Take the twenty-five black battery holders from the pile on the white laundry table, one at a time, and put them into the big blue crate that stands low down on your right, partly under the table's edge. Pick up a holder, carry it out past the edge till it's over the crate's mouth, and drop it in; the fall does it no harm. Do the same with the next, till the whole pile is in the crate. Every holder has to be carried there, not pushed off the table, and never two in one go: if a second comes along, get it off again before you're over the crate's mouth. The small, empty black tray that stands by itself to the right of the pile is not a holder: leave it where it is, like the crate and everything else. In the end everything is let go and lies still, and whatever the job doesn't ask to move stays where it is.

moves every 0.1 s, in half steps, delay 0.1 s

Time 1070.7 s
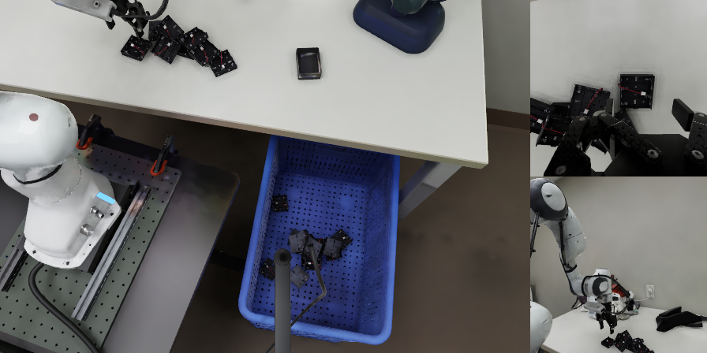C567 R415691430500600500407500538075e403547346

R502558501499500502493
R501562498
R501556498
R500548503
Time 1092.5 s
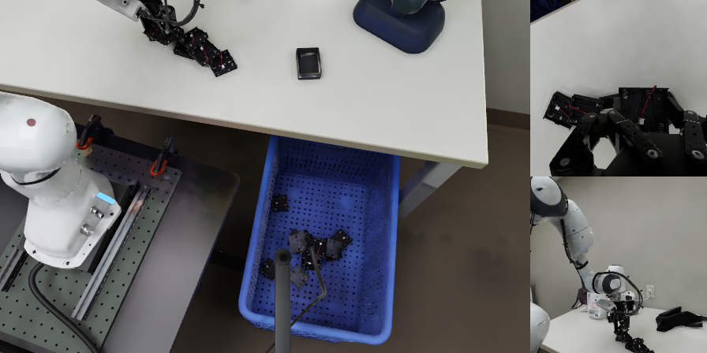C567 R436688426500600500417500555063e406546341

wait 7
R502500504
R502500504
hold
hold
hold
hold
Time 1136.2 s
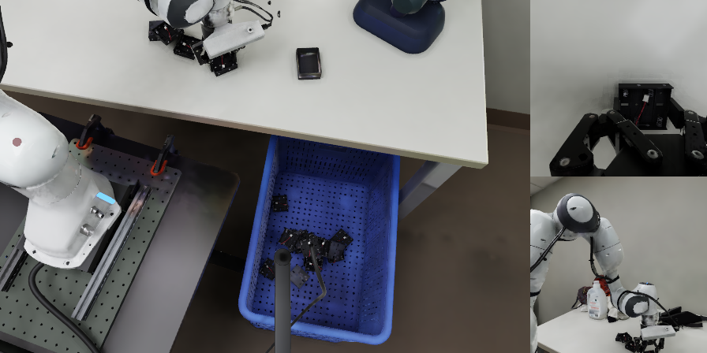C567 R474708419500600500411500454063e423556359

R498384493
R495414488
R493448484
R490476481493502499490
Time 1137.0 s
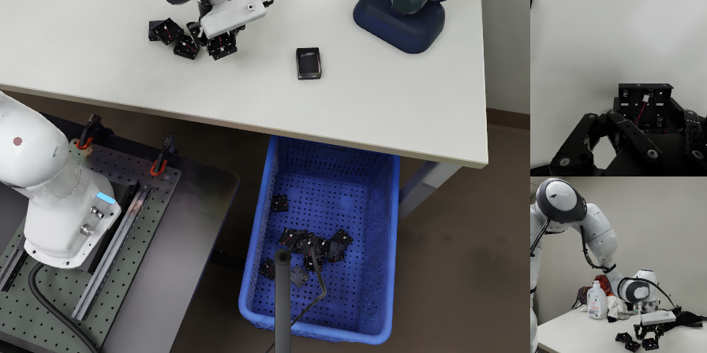C567 R474694419500600500411500454063e418551351

R497490495
R498492499
hold
hold
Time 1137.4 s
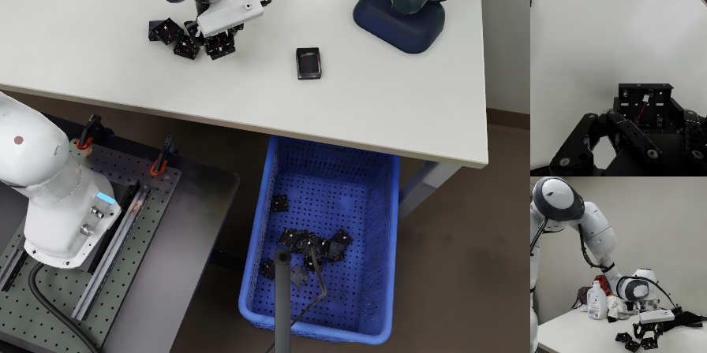C567 R473692418500600500411500455063e417550349

hold
R502504501
R502504501
R502504501
R502504501
R502504501
R502504501
R502504501
R502504501
R503504503
R503504503
R503502503
R503502503
R503502503
R503500503
R503500503
R505500504
R503500505
R525498492500510500490e507502501
R585496456500540500490e523506498
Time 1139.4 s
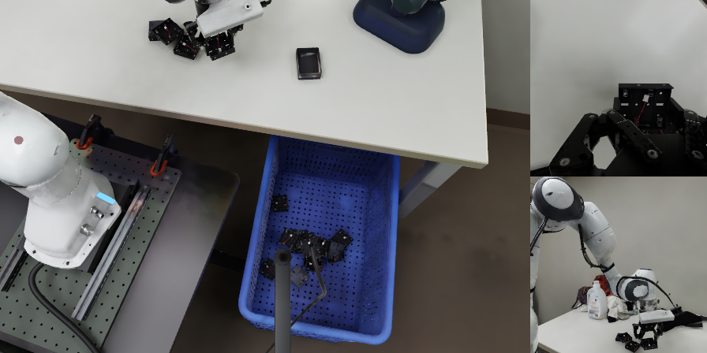C567 R473693418500600499411499455063e418550349

R666492393500584503490e546510491
R743488312499628504490e569516482
R693490341499604504490e558514486
R707486287498624506490e566518479
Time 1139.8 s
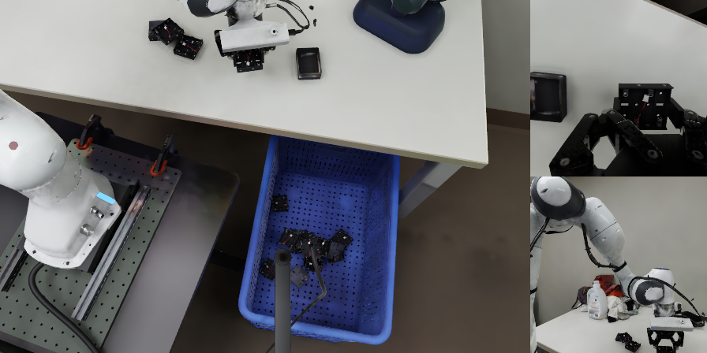C567 R497691401501600500400501493063e423551347

R699480242501644506490e570522472
R644484303501614506490e555518480
R643476250502624504490e559520469
R618472237502628504490e557520462
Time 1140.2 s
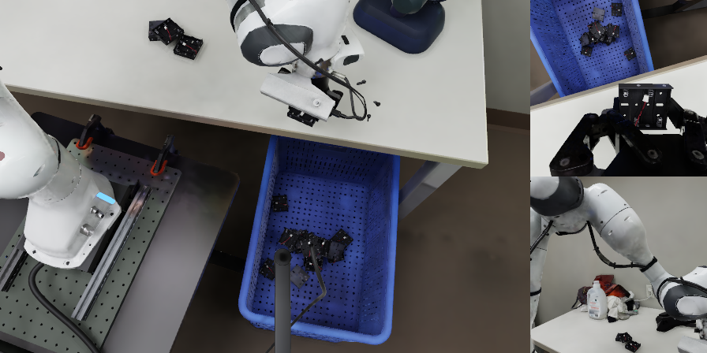C567 R526688364501600500415501553063e432554342

R581478307502598504490e543516473
R561478312502588504490e538516472
R537484373503566503490e528514482
R522492430503544503490e519510492
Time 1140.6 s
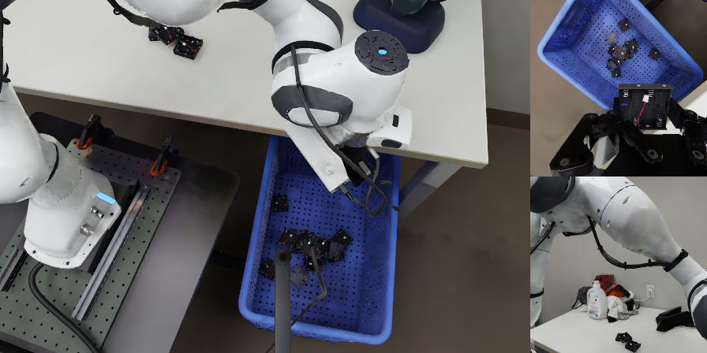C567 R540684329502600499452502588063e438555337

R509498474502524504490
R501502506503512505490
R497504516503508505490
R496502515503506505490
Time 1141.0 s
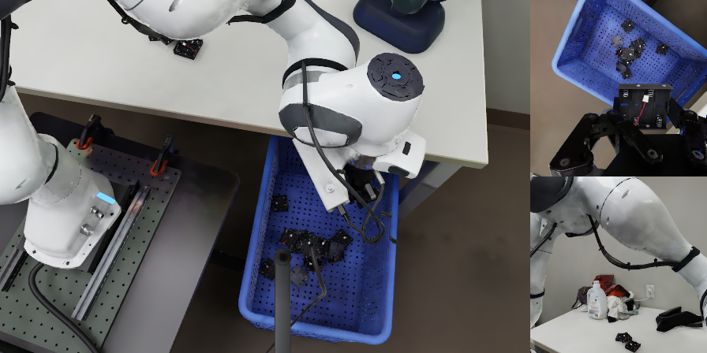C567 R542683321502600498464502593063e440556336

R496502515505504504490
R498500512
R499500507
hold
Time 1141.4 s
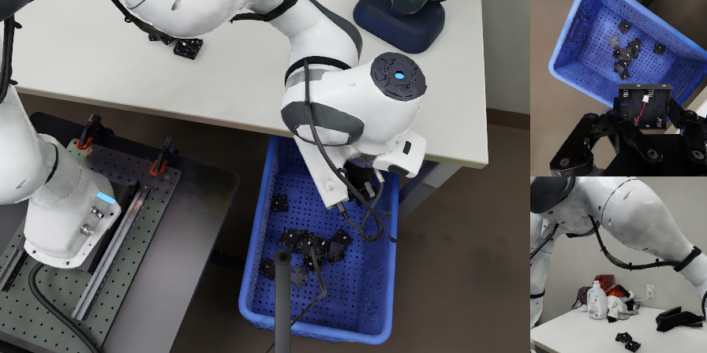C567 R542683323500600500465500594063e441557336

hold
hold
hold
R498498499500500500515
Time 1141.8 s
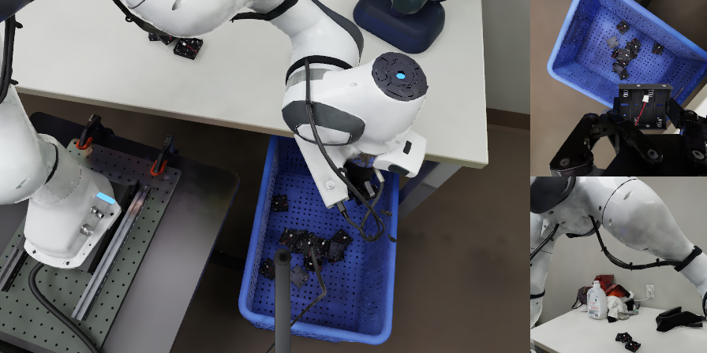C567 R542683323500600500466500594063e441557336

R498496499500500500515
R498496499500500500515
R498496499500500500508
R498496499
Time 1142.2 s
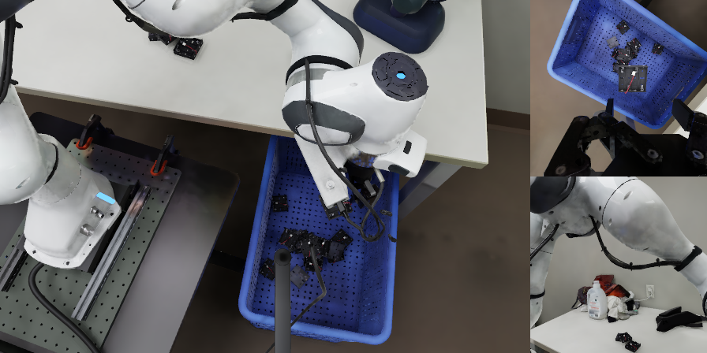C567 R542683323500600500466500594078e441557336

R498496499
R498496499
hold
hold
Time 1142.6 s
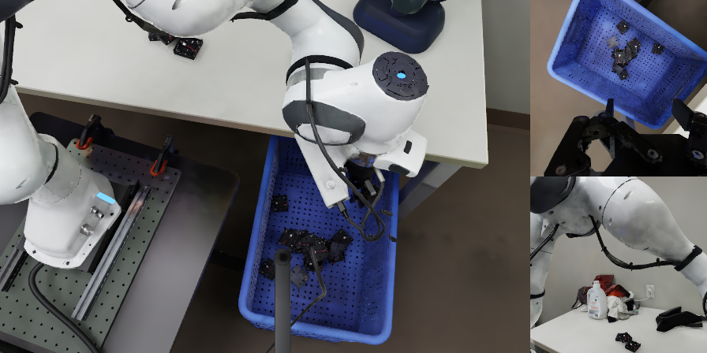C567 R542683323500600500466500594078e441557336

hold
hold
hold
hold
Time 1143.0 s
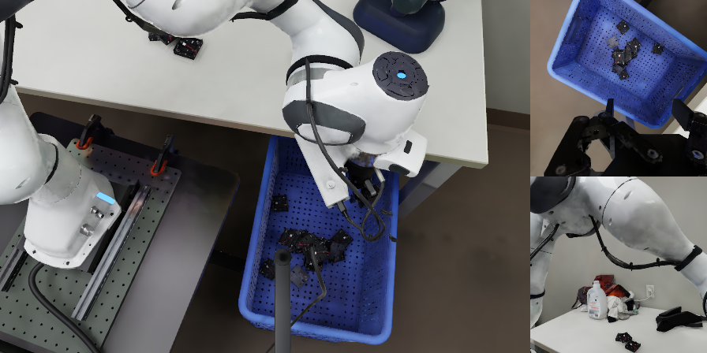C567 R542683323500600500466500594078e441557336

hold
hold
hold
hold
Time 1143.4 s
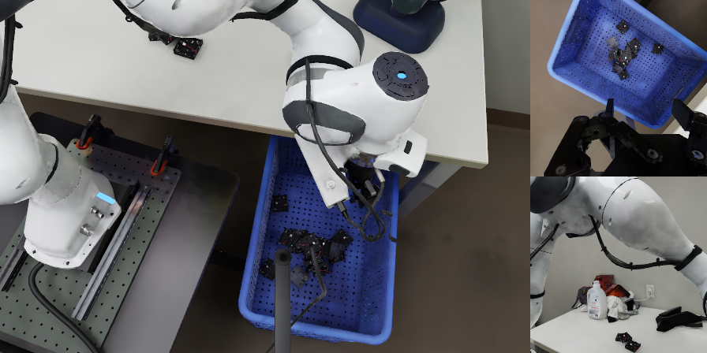C567 R542683323500600500466500594078e441557336

hold
R496502515e497498503
R487506559499496502500e491498511
R473512628500492503500e484494523
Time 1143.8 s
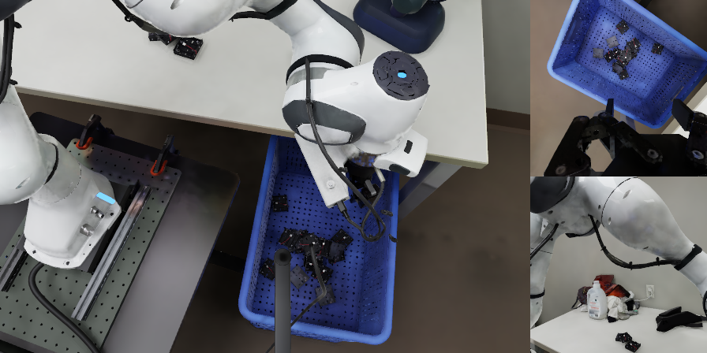C567 R542683323500600500466500594078e440556337

R448518708500486503500e471492536
R413522776502482504500e456488547
R423518714502486501500e464488535
R393518731500484500500e455486536
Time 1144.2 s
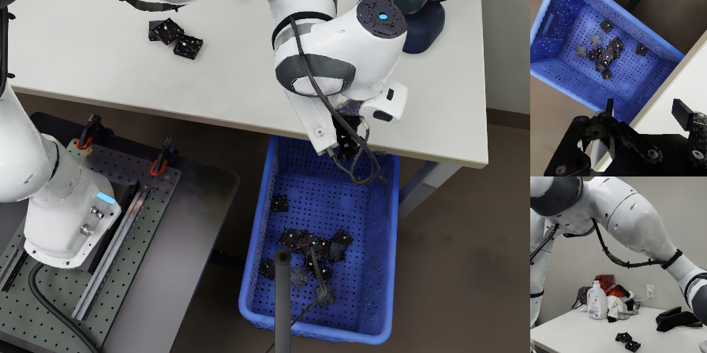C567 R535685353497600501460498592078e437556341

R357516743501482498500e445484532
R383512683500486497500e454486522
R337510713501482496500e443482525
R294510722501478496500e433482522
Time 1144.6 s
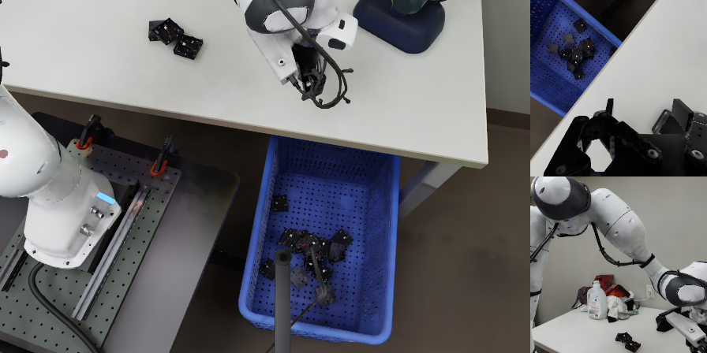C567 R515686392495600499451498587078e429554348

R334508664501482496500e446484515
R293506669502480494500e437484513
R269504655502478494500e434482508
R321504607504484495500e449486502
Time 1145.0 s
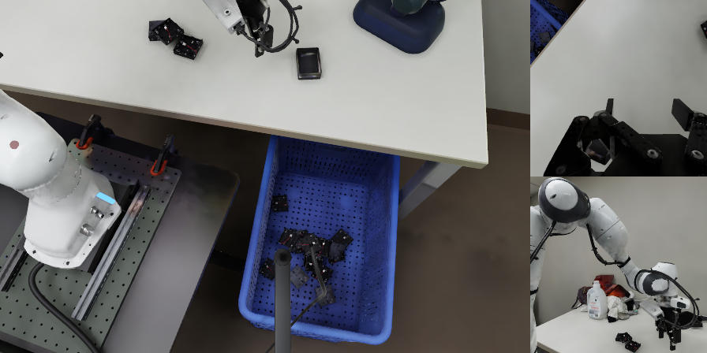C567 R489687418496600498443499582078e422552351

R297504602505482494500e444486498
R295504582505482494500e445486494
R287504570505482494500e447486492
R305502554505484494500e451488491
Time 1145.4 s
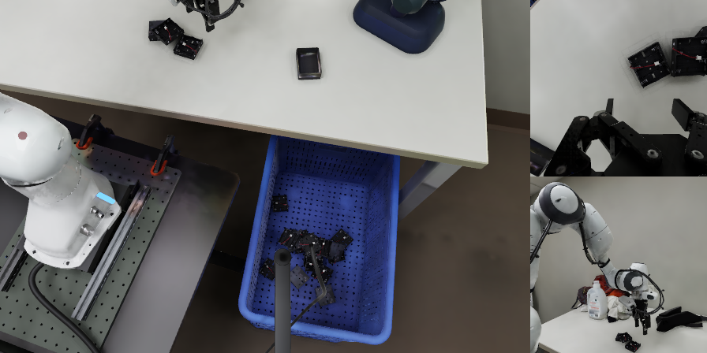C567 R457687435498600498435500576078e414551352

R361502531504490495500e465490489
R428502508505494497500e482494490
R478504498
R499506494
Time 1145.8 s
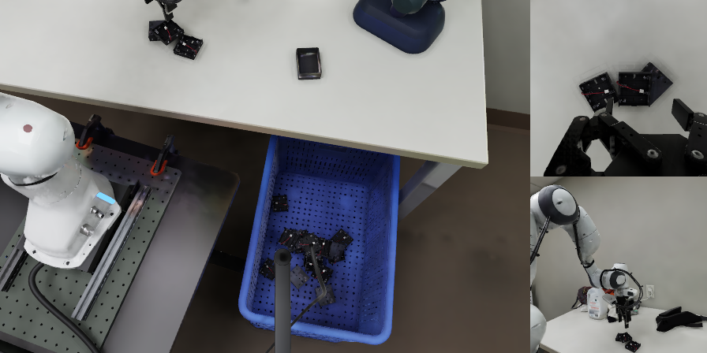C567 R435686441499600498430501572078e408549352

R502508494
R501508496
R500508497
R498506496
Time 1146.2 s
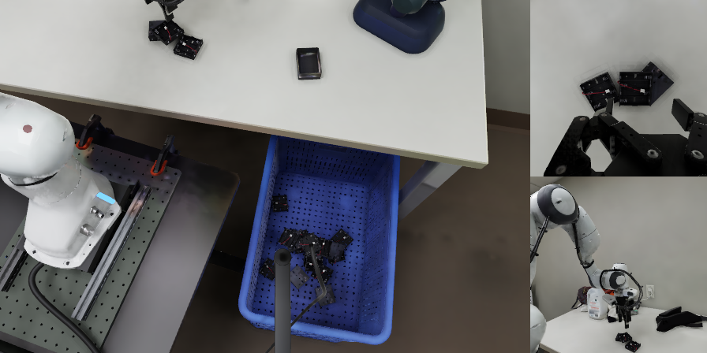C567 R436686441500600499430500572078e408549351

R497504497
hold
hold
hold
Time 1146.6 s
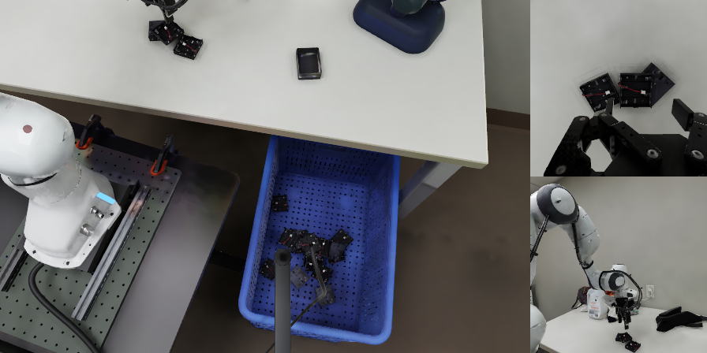C567 R435687440500600500430500572078e408549351

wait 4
R505528504
R506550505
R508562506
R506570508
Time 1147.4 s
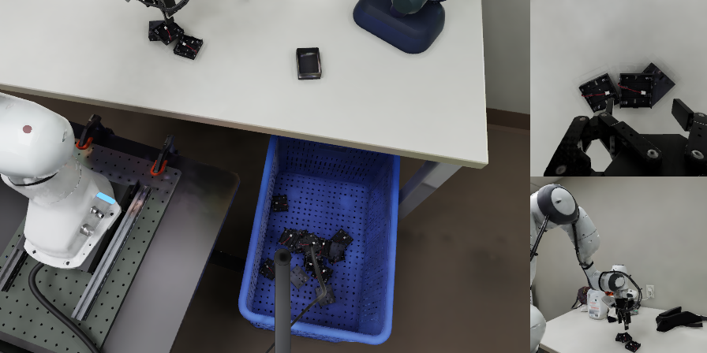C567 R436690440500600501430499572078e409550353

R505568509
R505560509
R505552509
R507544511
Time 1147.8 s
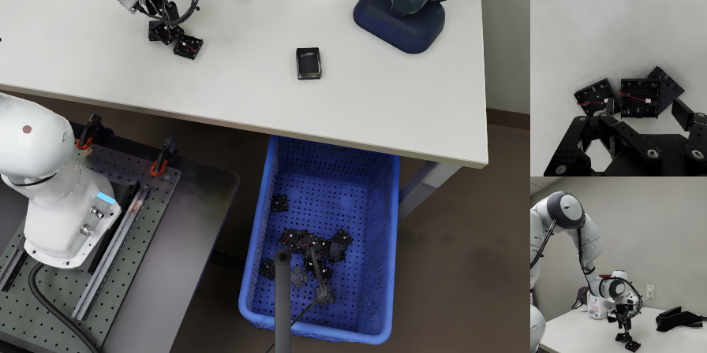C567 R436696440500600501430499572078e410552357

R507538511
R507532511
R507530511
R507532511
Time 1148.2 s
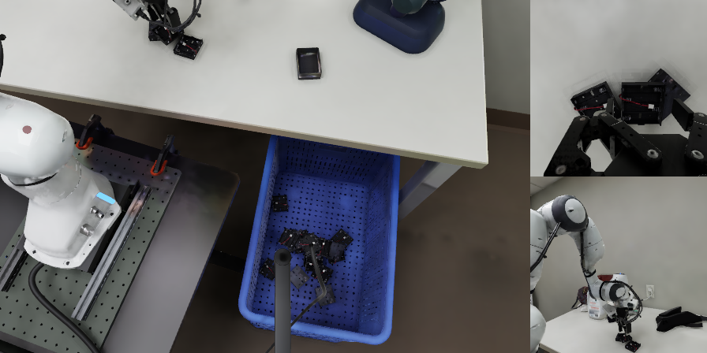C567 R436700440500600501430499572078e411553360

R507530511
R507526511
R508522512
R508518512
